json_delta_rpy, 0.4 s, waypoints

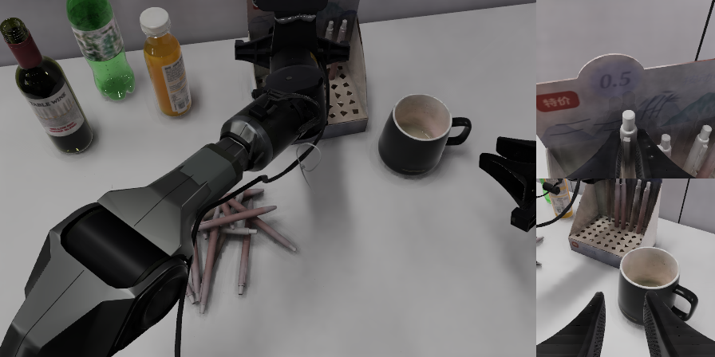R 309 -272 169, 76 53 -37, 57 -82 -1, 25. L 554 -65 154, 90 -12 -42, -14 -99 -2, 9. Camera 13 38 697, 49 -7 -87, -13 -99 0

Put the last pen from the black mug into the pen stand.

{"right": {"position": {"x": -3.4, "y": 5.2, "z": 1.1}, "rotation": {"roll": 0.0, "pitch": -0.7, "yaw": 3.0}, "grip": 0.25}, "left": {"position": {"x": 0.4, "y": 0.8, "z": 1.0}, "rotation": {"roll": 0.1, "pitch": -0.1, "yaw": 0.3}, "grip": 0.00}}
